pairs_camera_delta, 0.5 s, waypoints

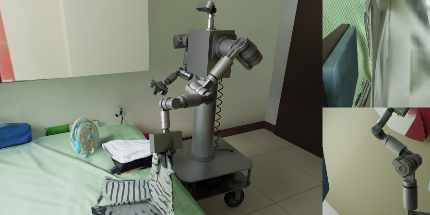R -27 -124 1768, -3 30 -95, 83 54 14, 55. L 29 264 1111, 5 100 3, -87 6 -50, 22. Camera 923, 0 -94 -34

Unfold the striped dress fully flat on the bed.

R: position x=+0 y=+0 z=-1 rotation rx=-0.1 ry=-0.2 rz=-0.2 grip=+1 | L: position x=+10 y=+8 z=-17 rotation rx=-0.7 ry=-1.3 rz=+0.7 grip=+16
